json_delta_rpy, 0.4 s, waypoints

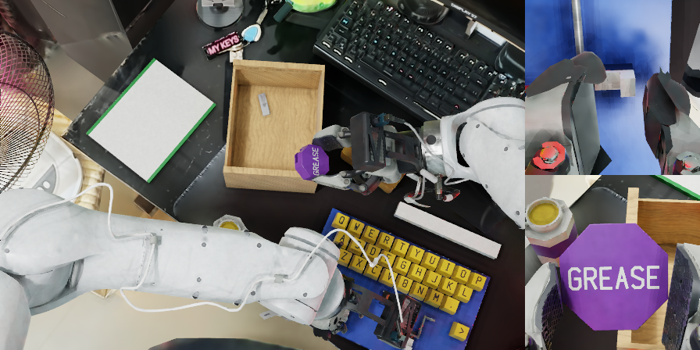R 453 -29 192, -17 92 -35, 98 18 0, 49. L 257 -110 55, -9 -36 -93, -97 25 0, 17. Camera 186 4 1079, 25 4 -97, 17 -98 0

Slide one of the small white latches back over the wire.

{"right": {"grip": 0.31}, "left": {"position": {"x": 8.4, "y": -1.0, "z": -7.8}, "rotation": {"roll": 0.0, "pitch": 0.1, "yaw": 0.0}, "grip": 0.15}}
